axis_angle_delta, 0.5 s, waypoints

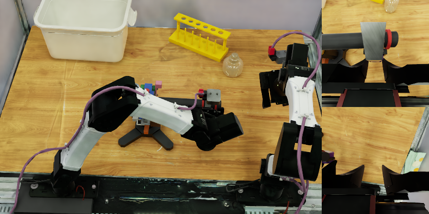R 239 -325 158, 56 9 -82, 17 -99 1, 55. L 203 -119 84, 89 -7 -46, -7 -100 1, 43. Camera -668 0 1199, 64 2 -77, 3 -100 0

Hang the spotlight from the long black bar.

right position: 0.0 0.0 0.0; rotation: 0.60 0.67 0.44 0.1; gripper: 5.6
left position: 0.4 -0.7 -2.9; rotation: -0.09 0.73 -0.68 1.7; gripper: 0.0
